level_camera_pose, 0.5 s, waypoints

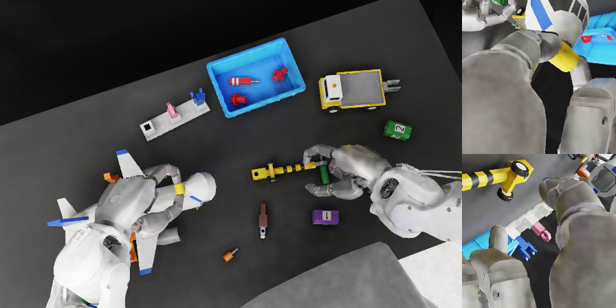R 169 924 147, -68 72 -14, 3 -17 -99, 44, tips -46 -72 198, -42 -125 197, -19 -80 96, 0 -82 92, 20 -87 81. L -96 815 100, 61 77 18, -29 0 96, 15, tips -39 89 192, -39 112 195, -17 78 100, 1 80 93, 21 83 84. Camera 998, 0 98 20, 100 0 0
R542731287432572486503483401044t500500500i500500500m500500500r500500500l500500500 L476704275561577518471500596015t500500500i500500500m500500500r500500500l500500500

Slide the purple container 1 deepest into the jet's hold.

R551726273428569493505495400047 L476704275561577519471500596010
